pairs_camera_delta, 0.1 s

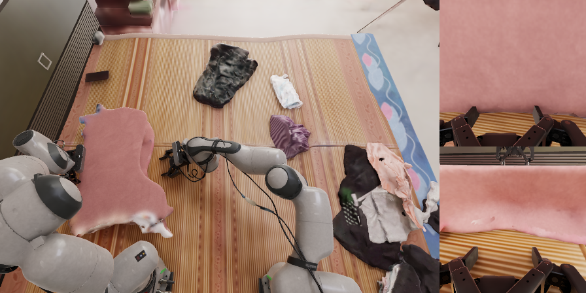R -310 111 1182, -90 35 25, -22 -87 44, 89. L -660 130 1073, 2 46 89, 16 88 -45, 89. Camera 1134, 2 -44 -90

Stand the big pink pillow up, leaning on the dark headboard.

R: position x=-5 y=+1 z=-2 grip=-1 | L: position x=-5 y=+13 z=+23 rotation rx=+1.2 ry=-2.5 rz=-0.9
